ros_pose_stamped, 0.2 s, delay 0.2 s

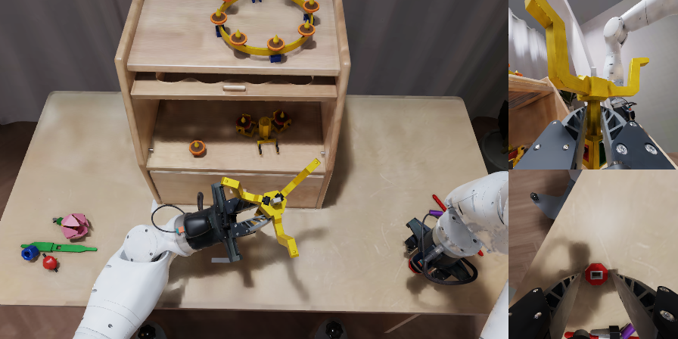R 363 -410 15, 0 0 -100, 83 56 0, 51. L 402 -78 222, 10 -91 41, -93 -24 -29, 18. Camera 94 -45 861, 52 -1 -85, -1 -100 0
right_pose: {position: {x: 0.3631, y: -0.4097, z: 0.0155}, orientation: {x: -0.470, y: -0.883, z: 0.000, w: 0.000}}
right_gripper: {position: 0.0509}
left_pose: {position: {x: 0.4020, y: -0.0776, z: 0.2217}, orientation: {x: 0.340, y: -0.424, z: 0.709, w: 0.450}}
left_gripper: {position: 0.0179}

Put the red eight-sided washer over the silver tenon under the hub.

right_pose: {position: {x: 0.3632, y: -0.4097, z: 0.0155}, orientation: {x: -0.473, y: -0.881, z: -0.001, w: 0.000}}
right_gripper: {position: 0.0089}
left_gripper: {position: 0.0000}
